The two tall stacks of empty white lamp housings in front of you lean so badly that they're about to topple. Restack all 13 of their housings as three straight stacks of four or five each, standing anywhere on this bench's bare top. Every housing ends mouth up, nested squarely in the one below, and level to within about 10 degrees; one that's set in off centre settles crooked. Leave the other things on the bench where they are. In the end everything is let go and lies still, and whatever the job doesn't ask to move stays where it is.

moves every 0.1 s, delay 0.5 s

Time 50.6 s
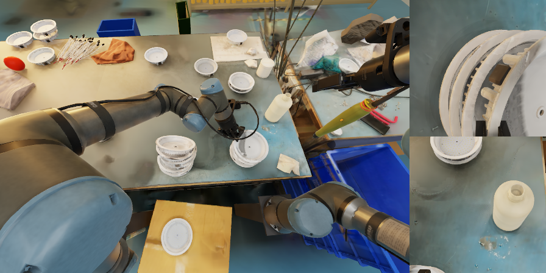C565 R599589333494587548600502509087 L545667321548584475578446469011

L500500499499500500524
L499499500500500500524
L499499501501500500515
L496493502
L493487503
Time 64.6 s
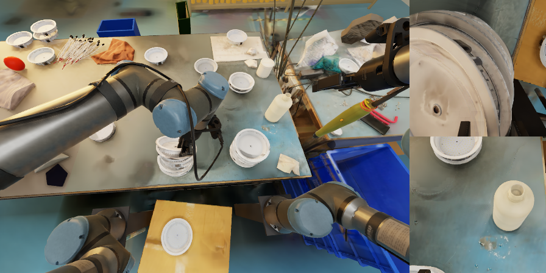C565 R599589333494587548600502509087 L481640296468592477526485405035

L500500500500500500488
L500496504500500500488
L501493507
L503485516
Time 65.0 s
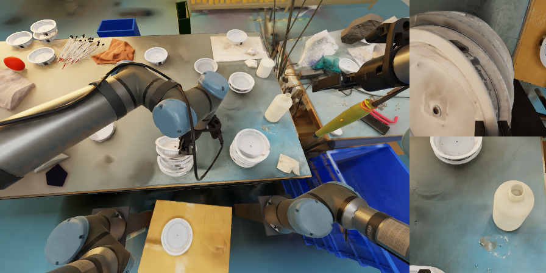C565 R599589333494587548600502509087 L481640296468592477526485405012

L504479522
L504474527
L504475527
L503485517
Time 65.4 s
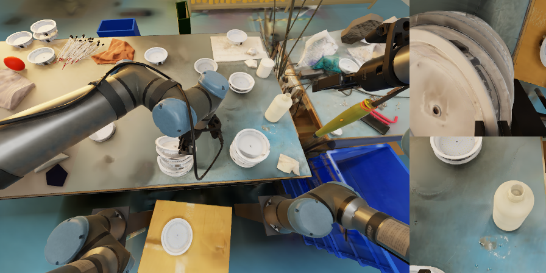C565 R599589333494587548600502509087 L481638298468592477526485405012

L501494507
hold
hold
hold
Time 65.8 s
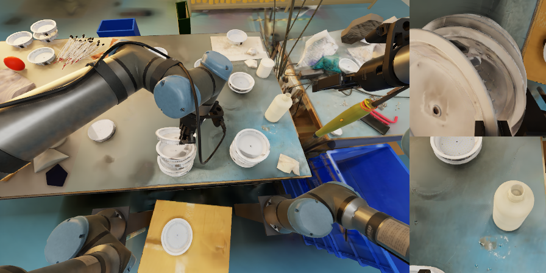C565 R599589333494587548600502509087 L483629307468592477526485405012

hold
L502503505501499501490
L506512519506496502490
L513525540513492505490
L519537558520488507490
L524546570525485508490
L528551576529482507490
L529554576531481506490
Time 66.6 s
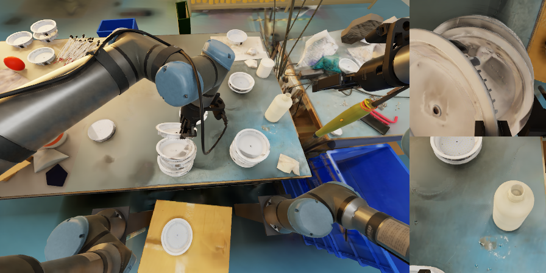C565 R599589333494587548600502509087 L483630310467592478528487405012

L529552571532481504490
L527548562530482502490
L523541551527484500490
L518533538521488499490
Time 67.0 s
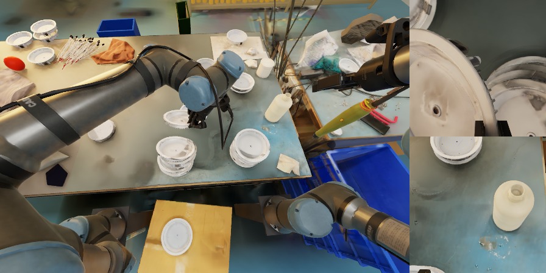C565 R599589333494587548600502509087 L491645334461592499544518412012

L511521523513493499490
L506510509506497499490
L502503502
hold
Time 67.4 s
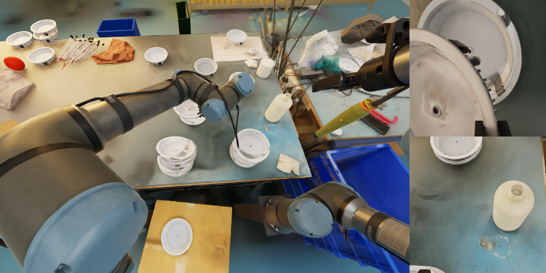C565 R599589333494587548600502509087 L502662357456586525561549438012

hold
hold
L501514501
L500541501500500501490
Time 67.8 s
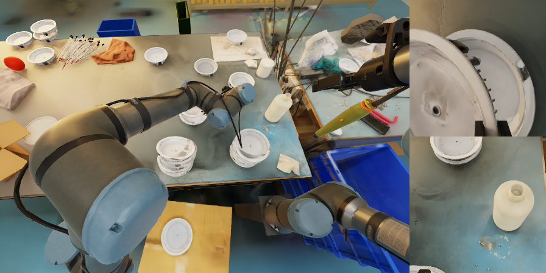C565 R599589333494587548600502509087 L504668363455584532566555448012

L499552500
L499535499
L500511499
hold
hold
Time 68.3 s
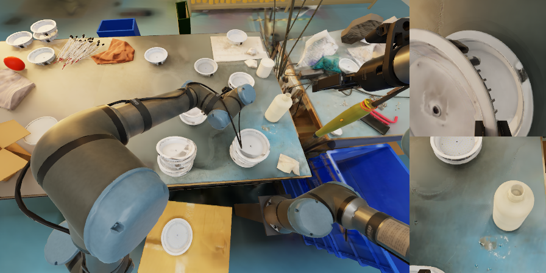C565 R599589333494587548600502509087 L505676363455583532565555448012

hold
hold
L500501499500500500523
L500500499500500500523
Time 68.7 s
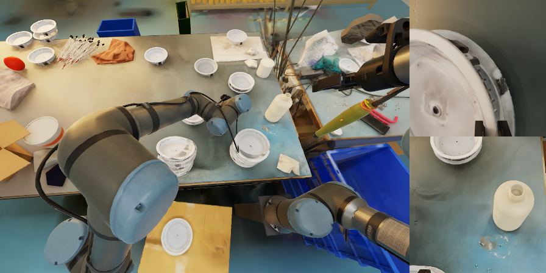C565 R599589333494587548600502509087 L504681363455583532565555448012

L500500500501500500523
L500499500501500500514
L504493498
L507487495
L517468489
L525453484
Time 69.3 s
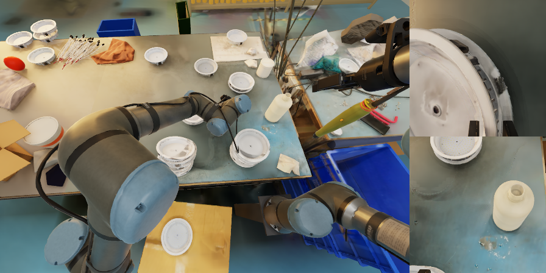C565 R599589333494587548600502509087 L504681363455583532565556448034

L520462488
L509483495
hold
hold
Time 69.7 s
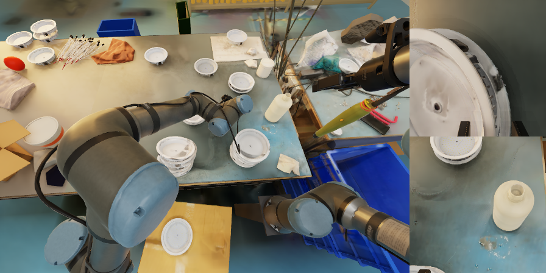C565 R599589333494587548600502509087 L508675360454583532565556448035

L498495496498501500500
L493485484494504500500
L485472465489509500500
L477461446484514499500
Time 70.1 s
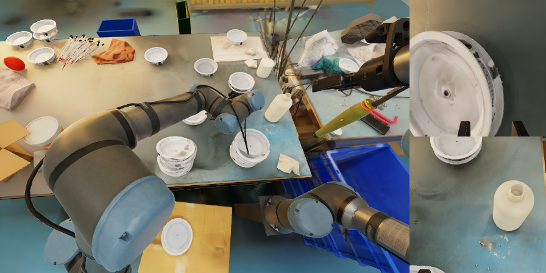C565 R599589333494587548600502509087 L511669358455583532565556448035

L471455431480518499500
L466453419478520498500
L462456412477522497500
L460462409478522495500
L462470413480521495500
